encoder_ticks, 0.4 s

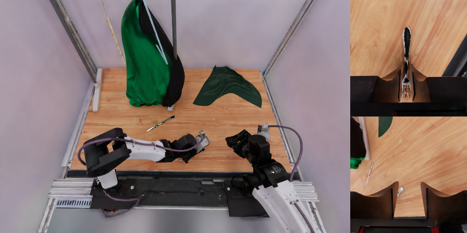R joints 18 20 19 -35 9 51, 197 -244 107, 81 9 -58, -32 -76 -57, 50. L joints -67 101 47 6 -3 -2, 165 -61 18, 31 -60 -74, -89 -46 0, 15. Camera -111 12 859, 51 2 -86, 2 -100 -1
2257,2276,2259,1654,2149,2628,50,1291,3197,2584,2122,2019,2022,15

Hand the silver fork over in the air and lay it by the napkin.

2259,2576,2386,1710,2147,2652,50,1291,3197,2584,2122,2019,2022,0
